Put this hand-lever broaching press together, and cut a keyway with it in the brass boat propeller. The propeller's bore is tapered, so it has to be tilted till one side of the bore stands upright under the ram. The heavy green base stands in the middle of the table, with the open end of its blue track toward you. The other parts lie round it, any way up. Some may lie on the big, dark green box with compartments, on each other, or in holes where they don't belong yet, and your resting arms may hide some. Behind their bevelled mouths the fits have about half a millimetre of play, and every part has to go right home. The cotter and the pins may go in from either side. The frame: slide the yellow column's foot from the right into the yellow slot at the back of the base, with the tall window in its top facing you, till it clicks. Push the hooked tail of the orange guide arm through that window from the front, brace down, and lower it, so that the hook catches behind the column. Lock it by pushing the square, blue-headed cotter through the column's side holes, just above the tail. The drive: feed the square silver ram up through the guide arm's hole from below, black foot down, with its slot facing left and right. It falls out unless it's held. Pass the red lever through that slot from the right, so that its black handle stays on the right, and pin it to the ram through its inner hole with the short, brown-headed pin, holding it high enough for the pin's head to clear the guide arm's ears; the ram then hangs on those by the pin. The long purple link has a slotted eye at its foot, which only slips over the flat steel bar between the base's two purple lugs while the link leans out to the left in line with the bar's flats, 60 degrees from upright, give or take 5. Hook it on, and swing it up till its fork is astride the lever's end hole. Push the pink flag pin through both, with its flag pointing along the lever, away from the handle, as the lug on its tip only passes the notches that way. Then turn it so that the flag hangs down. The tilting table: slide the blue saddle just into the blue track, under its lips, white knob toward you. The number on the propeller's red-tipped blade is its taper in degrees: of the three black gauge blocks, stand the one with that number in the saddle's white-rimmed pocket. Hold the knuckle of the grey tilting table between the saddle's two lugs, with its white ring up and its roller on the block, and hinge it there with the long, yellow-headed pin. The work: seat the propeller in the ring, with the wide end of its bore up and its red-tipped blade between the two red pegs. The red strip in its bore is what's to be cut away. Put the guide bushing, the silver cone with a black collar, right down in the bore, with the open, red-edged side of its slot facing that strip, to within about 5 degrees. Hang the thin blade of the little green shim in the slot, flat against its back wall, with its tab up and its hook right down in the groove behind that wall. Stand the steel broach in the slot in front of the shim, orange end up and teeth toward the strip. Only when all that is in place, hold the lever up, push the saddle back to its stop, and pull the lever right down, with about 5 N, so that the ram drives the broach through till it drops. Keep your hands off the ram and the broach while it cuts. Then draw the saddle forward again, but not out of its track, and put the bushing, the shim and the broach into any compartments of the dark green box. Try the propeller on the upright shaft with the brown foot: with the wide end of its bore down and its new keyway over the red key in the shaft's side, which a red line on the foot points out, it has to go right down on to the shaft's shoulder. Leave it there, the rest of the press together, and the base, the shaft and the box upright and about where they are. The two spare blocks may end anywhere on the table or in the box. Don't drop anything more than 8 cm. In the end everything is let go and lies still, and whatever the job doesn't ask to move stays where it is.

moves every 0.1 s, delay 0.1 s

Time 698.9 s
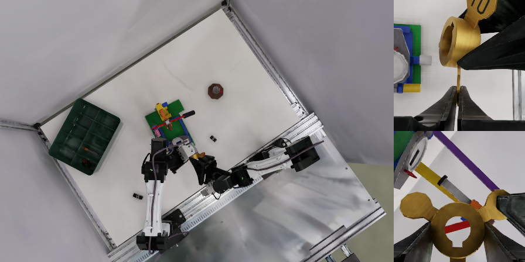C585 R494814241416545531447422468048 L488807239564575518550477416003

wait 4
L499500500500500501514
L499500500500500501514
L499500500500500501513
R500498501 L499502499
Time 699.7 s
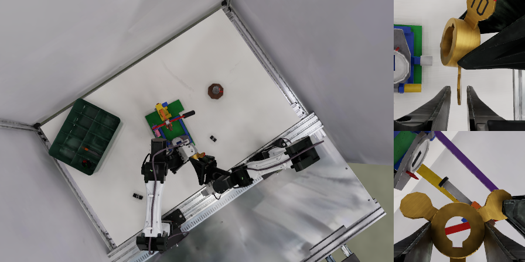C585 R494814241416546530446423467048 L488807239564574519550478416015

R500496501 L499503500
R500496501 L499504500
R500496501 L499503500
R500496501 L496499498
R500496501 L492495497
R500497501 L487488496
R500497501 L483483495
